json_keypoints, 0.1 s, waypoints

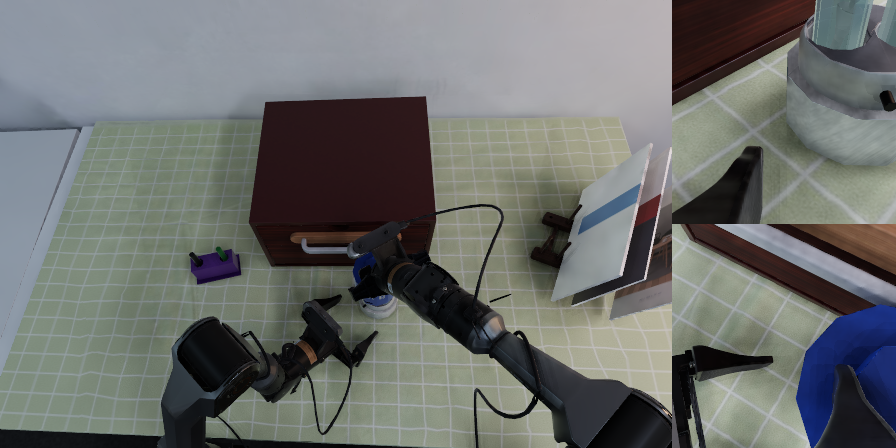R 327 1 183, 48 33 -81, 53 -85 -3, 36. L 281 45 30, 67 -64 -38, -69 -72 -1, 99. Camera 3 -11 945, 47 10 -88, 7 -99 -8
{"right": {"points": [269.2, -38.5, 280.4, 312.0, 25.1, 183.9, 342.2, -22.6, 182.4]}, "left": {"points": [200.5, 120.9, 75.1, 240.0, 1.5, 29.2, 322.1, 87.6, 29.9]}}

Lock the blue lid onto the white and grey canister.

{"right": {"points": [269.2, -40.5, 265.1, 321.7, 7.4, 167.9, 332.5, -9.4, 167.5]}, "left": {"points": [199.5, 120.7, 76.4, 239.5, 1.3, 30.2, 321.6, 88.5, 31.1]}}
